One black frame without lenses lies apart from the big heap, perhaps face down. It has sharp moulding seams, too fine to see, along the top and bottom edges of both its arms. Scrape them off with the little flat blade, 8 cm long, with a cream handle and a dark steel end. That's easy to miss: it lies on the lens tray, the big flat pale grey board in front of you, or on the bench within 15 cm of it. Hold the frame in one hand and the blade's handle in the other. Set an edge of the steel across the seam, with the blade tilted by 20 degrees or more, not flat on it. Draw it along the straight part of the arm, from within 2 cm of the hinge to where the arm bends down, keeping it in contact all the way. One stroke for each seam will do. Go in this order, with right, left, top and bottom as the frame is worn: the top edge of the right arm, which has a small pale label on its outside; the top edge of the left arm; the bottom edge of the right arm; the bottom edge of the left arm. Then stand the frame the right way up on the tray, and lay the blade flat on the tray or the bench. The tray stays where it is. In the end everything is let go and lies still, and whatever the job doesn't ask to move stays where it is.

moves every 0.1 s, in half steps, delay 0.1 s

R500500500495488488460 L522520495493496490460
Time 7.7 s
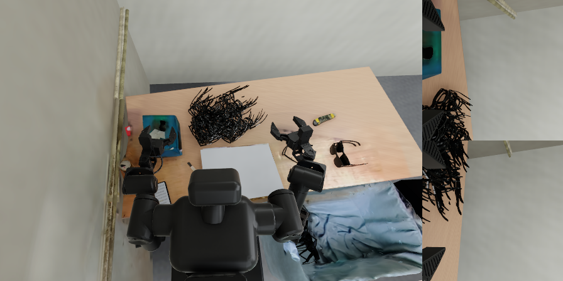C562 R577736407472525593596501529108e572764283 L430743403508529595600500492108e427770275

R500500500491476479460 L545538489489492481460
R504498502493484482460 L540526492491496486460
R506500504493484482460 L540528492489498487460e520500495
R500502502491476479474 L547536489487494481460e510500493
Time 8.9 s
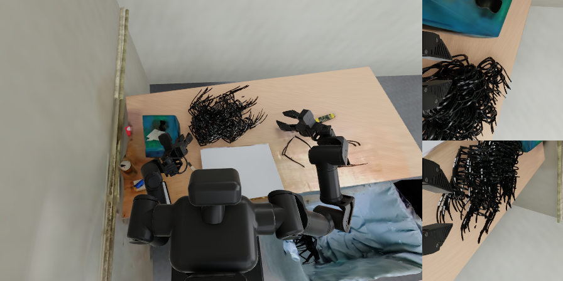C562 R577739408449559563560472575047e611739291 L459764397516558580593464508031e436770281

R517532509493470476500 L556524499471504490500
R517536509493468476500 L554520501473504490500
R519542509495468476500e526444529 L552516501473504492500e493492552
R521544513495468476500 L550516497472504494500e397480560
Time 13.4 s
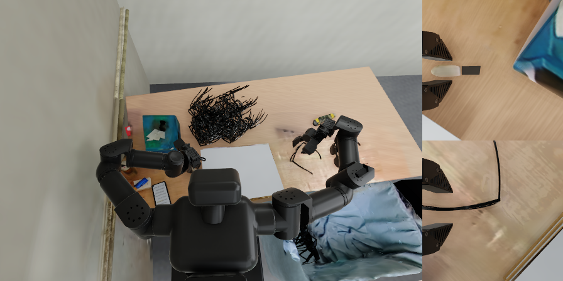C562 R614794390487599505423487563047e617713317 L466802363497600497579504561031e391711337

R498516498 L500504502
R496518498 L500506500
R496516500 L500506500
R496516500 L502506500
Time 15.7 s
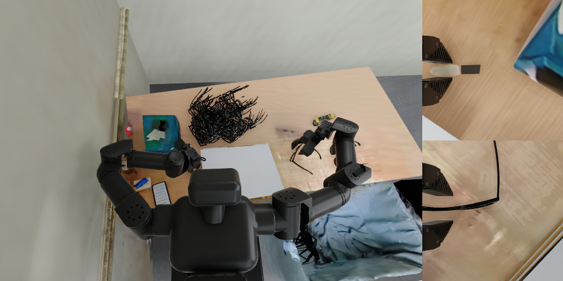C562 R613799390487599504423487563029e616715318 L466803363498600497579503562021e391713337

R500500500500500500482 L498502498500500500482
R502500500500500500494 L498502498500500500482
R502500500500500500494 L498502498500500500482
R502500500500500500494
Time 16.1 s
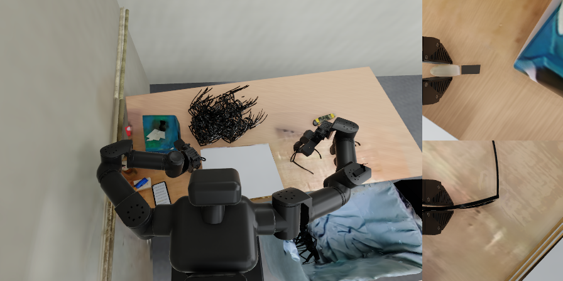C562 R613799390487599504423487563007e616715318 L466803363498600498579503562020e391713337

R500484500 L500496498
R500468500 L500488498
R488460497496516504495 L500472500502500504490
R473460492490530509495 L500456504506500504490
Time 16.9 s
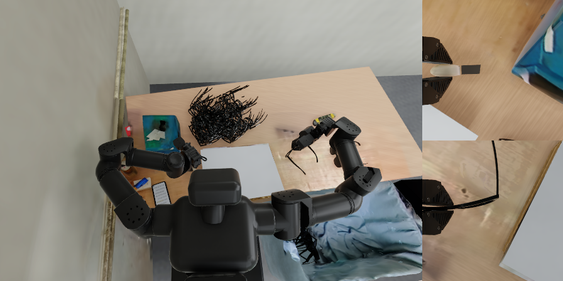C562 R605788389479598502445487582007e623708308 L466792362493600503579504562020e392708339

R467470484490536509495 L538454504516514495490e515462517
R467472484492534508495 L548460503515518489490e515462515
R467476482492534506495 L550464503515522489490
R469478482492536506495 L552466503515522489490
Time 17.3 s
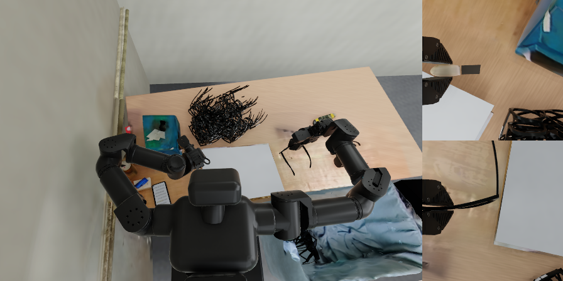C562 R598782387473596503470489595007e626700302 L474784362499599513585494553020e394702341

R469482482492536508495 L554466501515522487490
R471484482492536508495 L554466501515522487490
R469488482494536506495 L554466503515522487490
R469488482494536506495 L556464503515522487490
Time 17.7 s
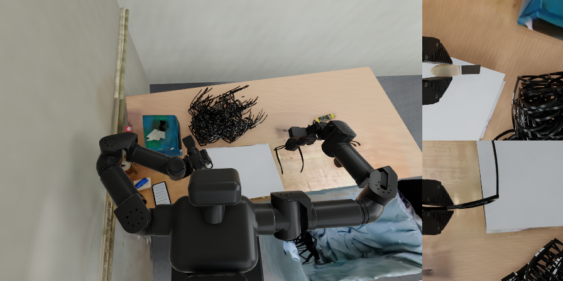C562 R592778385468595507497492600007e628692297 L484778362510597522590482539020e396700342

R469490480494536508495 L554464501515522487490e510478507
R469490484496536508495 L556464497515522487490e513480509
R469490486496536508494 L552468491515522489490
R469492486496536508495 L553470485515522489490
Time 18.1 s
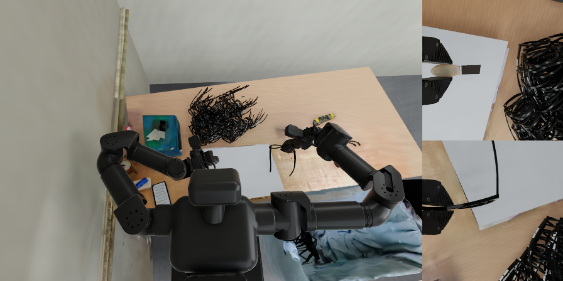C562 R585776382465593513525496597007e628686293 L495772362522593529593471523020e397697344

R467492488496536508495 L551470479515522489490
R467492488497536510495 L551470477513522487490
R465494490499536510495e500482492 L551472477513522487490e508510504
R467496490499536510494 L551472479515522489490e510514505
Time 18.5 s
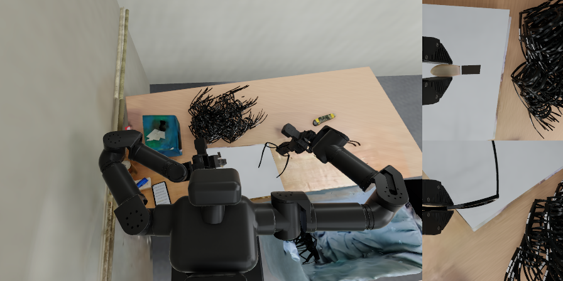C562 R579775380463591521551501586007e628683291 L505766358535587534592461505020e400697345

R463498488495536510495 L553474475513522489490
R461498490495536510494 L553472475513522487490
R456494495495536512495 L553470477513522487490
R456494495495536512495 L549472477513522489490
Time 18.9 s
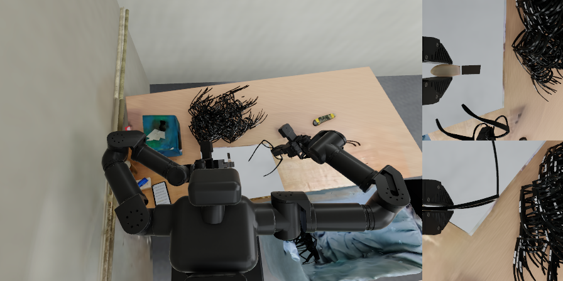C562 R571775378463589528572508569007e628682291 L515761354547580536588454488020e402699346

R454496497493534512494 L551472479515520489490e514514507
R452496497493534512495 L549476479513520489490e516518507
R448494501491534513494 L549494481509516489490
R446494499491534515494 L549502489510512491490
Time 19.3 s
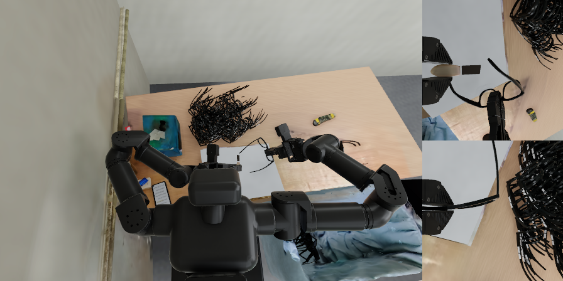C562 R563775377464587533586517547007e628685293 L525756349558573536581450471020e406701348

R446492503491532515495 L543528489504508496490
R454496499491526511494 L538534496
R462498500492520508494 L528534498
R466498502492518508494 L522524499e524530503
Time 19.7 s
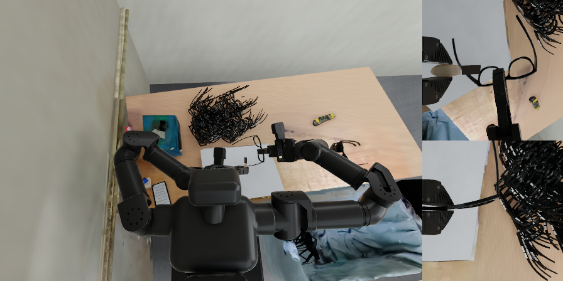C562 R553773378465587535593527526007e628690296 L533761348562570535578448466020e412705350

R470498502492516506494 L518520501e516528501
R472498500494514506494 L516516501
R478496499496512504494 L514510501
R482498499496510504494 L510508499
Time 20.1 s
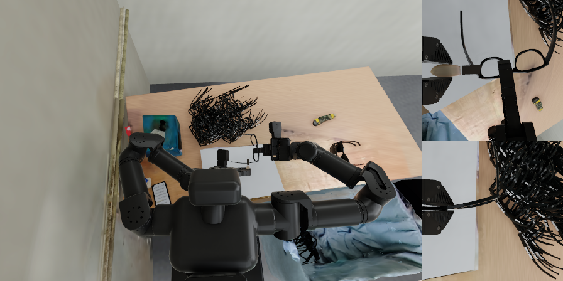C562 R548773378465587536594532515007e627694298 L537766348562570535578448466020e416710350

R484500499496506504494 L508508500
R492502498 L510508499
L510508501
L510506499
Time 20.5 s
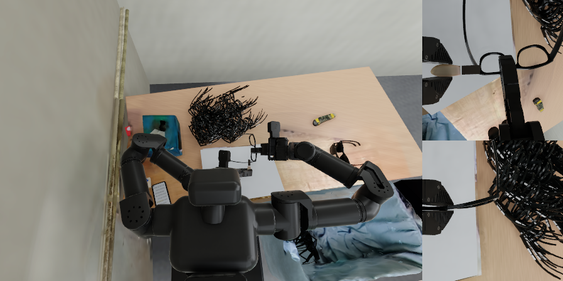C562 R546772378465587535594533511007e627696299 L538768348562570535579448466020e418711350

L506502500
L504498500e500512498
L502498502e498510496
L502496502
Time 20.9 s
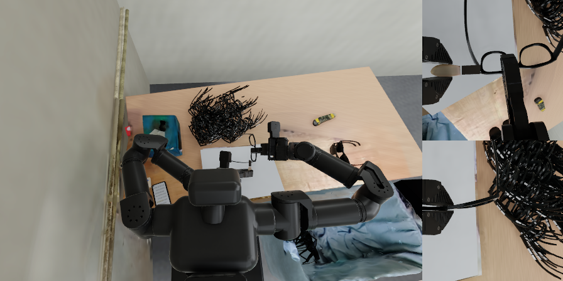C562 R546772378465587535594534511007e627696299 L539769347562571535578448466020e419712350

L502494502
L502494502
L502496502
hold
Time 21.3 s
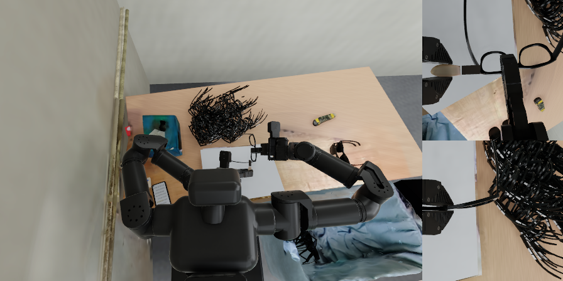C562 R546773378465587535594534510007e627696299 L539769348562570535578448466020e419713350

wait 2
L525516509504498502490
L549532515506498502490
L541534510
L517526509e512534491
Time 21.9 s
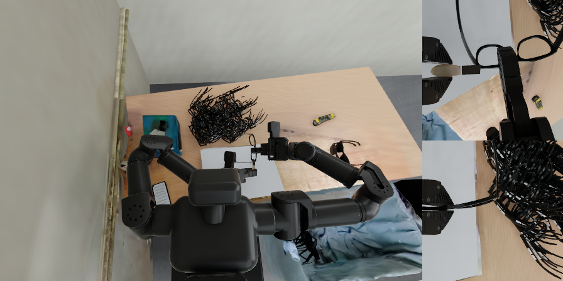C562 R546773378465587535594534510007e627696299 L545771350561569538579449465020e424715351

L504518508e495532488
L498514506
L496510504
L486504499
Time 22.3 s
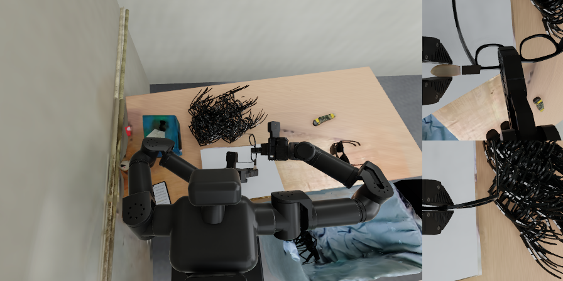C562 R546773378465587535594534510007e627696299 L546774351561569538579449465020e425719350

L476502495
L467500492e469514488
L467498492e467514488
L469500492
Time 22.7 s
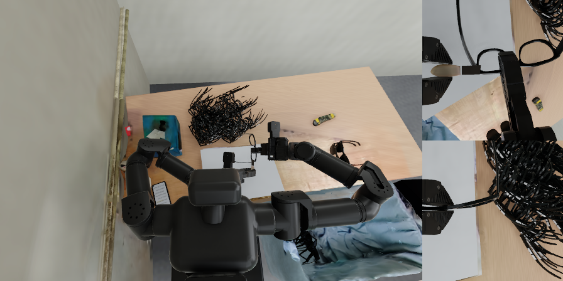C562 R546773378465587535594534510007e627696299 L542773350562569538578449464020e420720348

L470500494
L468498494
L468498494
L468498496
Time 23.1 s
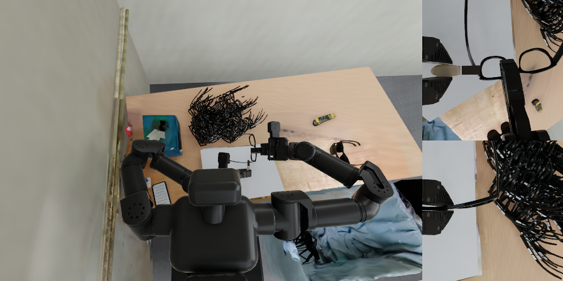C562 R546773378465587535594534510007e627696300 L537771349562569538578449465020e414720347

L468498496
L468498498e467502486
L468498498e465502484
L468498500
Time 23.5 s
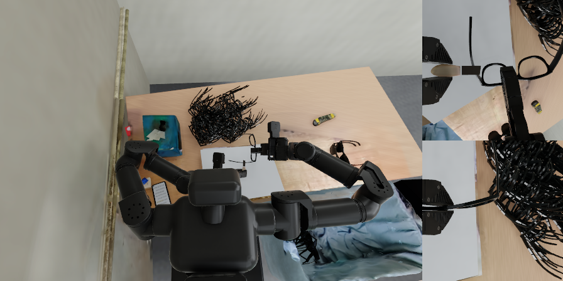C562 R546773378465587535594534510007e627696300 L531770348562569538578449464020e408718345

L468498500
L464498502
L462498502
L482490497
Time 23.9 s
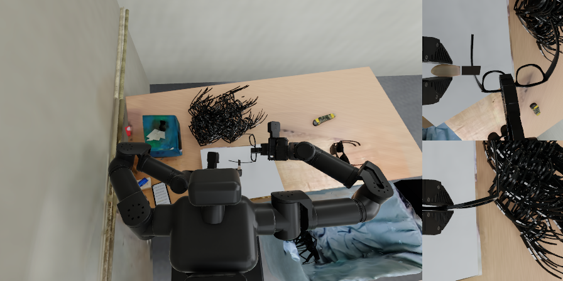C562 R546773378465587535594534510007e627696299 L525769348562569538579449465020e402717342

L503480490
L514474497496498500490
L515474511494496500490e512500507
L515472525490492499490e512496507
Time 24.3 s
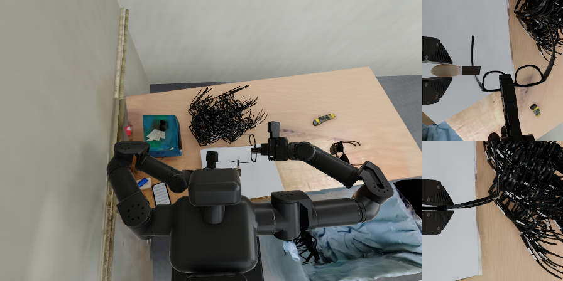C562 R546773378465587535594534510007e627696299 L525765348560571537580449467020e401715343

L518470527488492499490
L520464535488492499490
L522460541488490499490
L523464543490492499490
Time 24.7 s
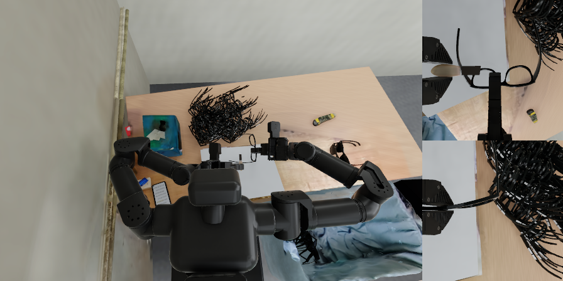C562 R546773378465587535594534510007e627696299 L528760353558574533581447477020e404713345

L521470543494496498490
L519476545
L519480545498498500490
L519484543496500500490e512500505
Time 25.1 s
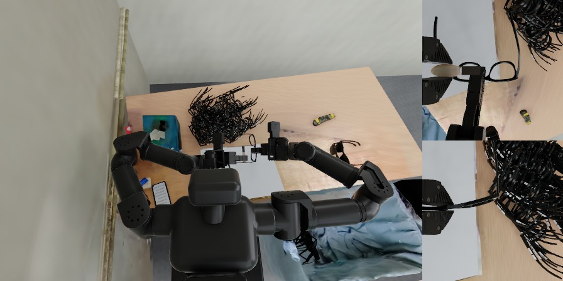C562 R546773378465587535594534510007e627696299 L532755361557576531582446481020e407709347

L519486543e512502505
L516490541494500500490
L518492537490502501490
L512492527
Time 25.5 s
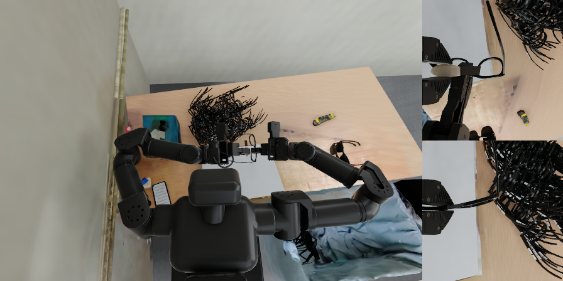C562 R546773378465587535594534510007e627696299 L535753369557577527582446483020e410708348

L509494523494502502490
L511498517492504502490
L510492525494502500490
L507498520494502500490
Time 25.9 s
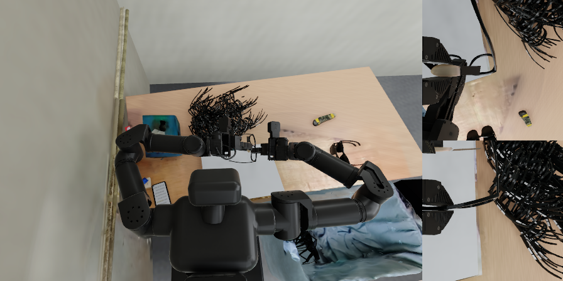C562 R546773378465587535594534510007e627696299 L537752373556579523583446484020e412706350

L509496516494502500490
L509496514494502500490
L507496512
L507498512496502502490
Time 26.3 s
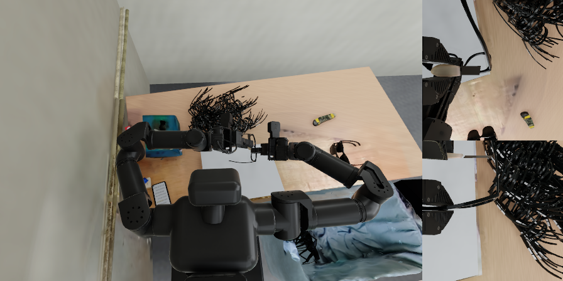C562 R546773378465587535594534510007e627696299 L538752376556581519583446485020e414704351

L507500512494504502490
L505498512e510512501
L500498506e504516500
L502502498
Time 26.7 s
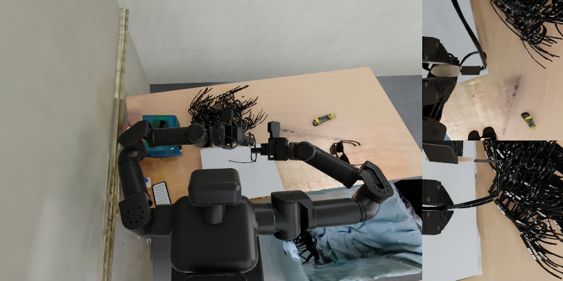C562 R546773378465587535594534510007e627696299 L539751378555582516583447484020e416704351

hold
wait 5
L517514519496500500490
L534528540
L524526535496498500490
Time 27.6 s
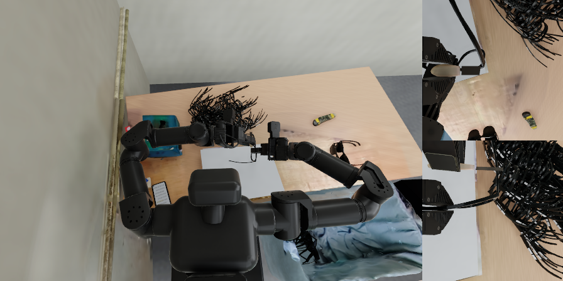C562 R546773378465587535594534510007e627696299 L542753380556582514583446485020e418706352

L505522520
L501520510e504520498
L500518504e502520496
L498512500
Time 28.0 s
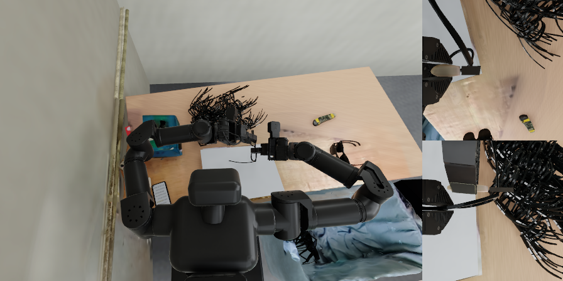C562 R546773378465587535594534510007e627696299 L544757384556582514583446486020e422707352

L484500501
L474496500
L468494498
L468494496
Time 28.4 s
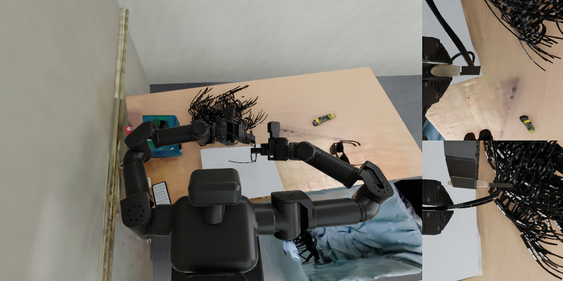C562 R546773378465587535594534510007e627696299 L541757384556582514583445486020e419709351

L468494496
L468494496
L468494496
L468492494e471512488
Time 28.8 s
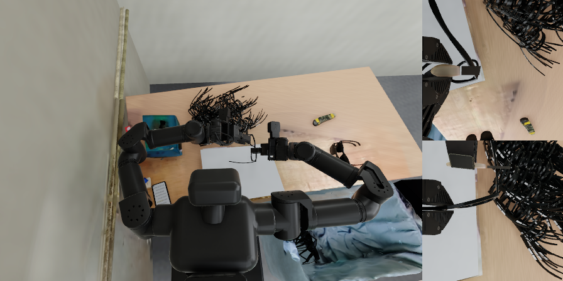C562 R546773378465587535594534510007e627696299 L535755383556582514583446486020e414708350

L470494494e473514488
L471494492
L469496492
L469496492
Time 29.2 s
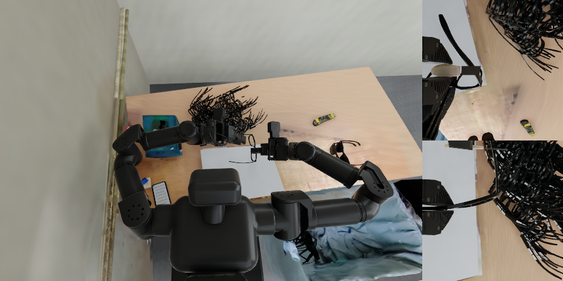C562 R546773378465587535594534510007e627696299 L530754382556582514583446486020e408710348

L469498490
L469498488
L467500488
L465502488e469514480
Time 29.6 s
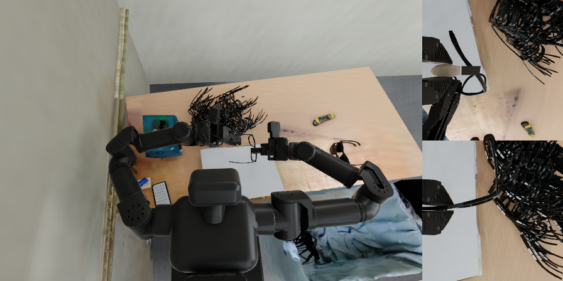C562 R546773378465587535594534510007e627696299 L524753380556582514583446486020e403709345

L483490487e485512489
L505478486
R502500498498500504494 L519478487
R502502496495498510494 L521486491502500498490
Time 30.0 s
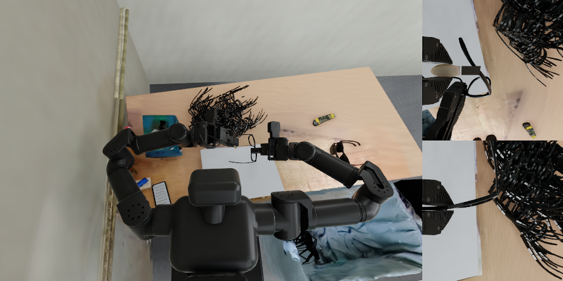C562 R545772378464586535593534510007e627696299 L522751377556582514583446486020e401711344

R504504494493498512494 L527492488504500492490
R504506494493498514494 L535496486507500486490
R504506492491498517494 L541502480507502482490
R505508490489498517494 L543506477507502480490
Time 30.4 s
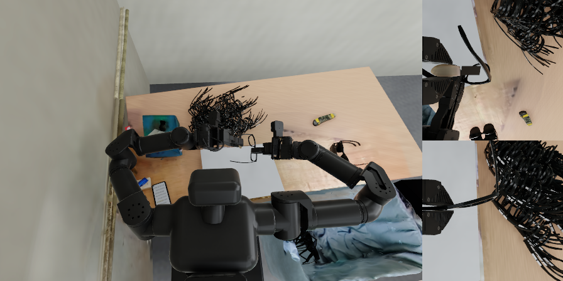C562 R545772377456584531589543511007e628694298 L528749376562577517579440484020e403713344

R505508490489498519495 L539520480503504480490e505548486
R505508490489496521495 L535528482499506480490e505548484
R507508490489496523495 L523540489493506480490
R508508492487496525495 L516548493491508481490
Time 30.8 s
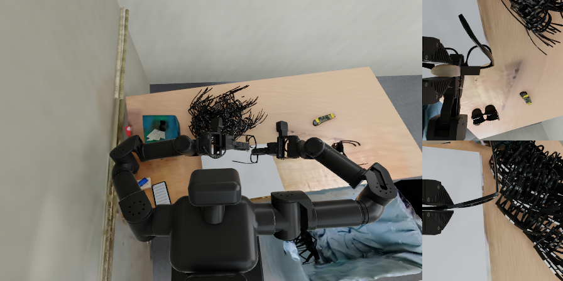C562 R546773376443579524582556510007e628693297 L536752372573566516568429480020e403721341

R507510490487498523495 L506560494489508481490
R505508490487498523495 L502562494489506481490
R505508488487496525495 L497562486487504487490
R505508490487496525495 L497560478487504491490
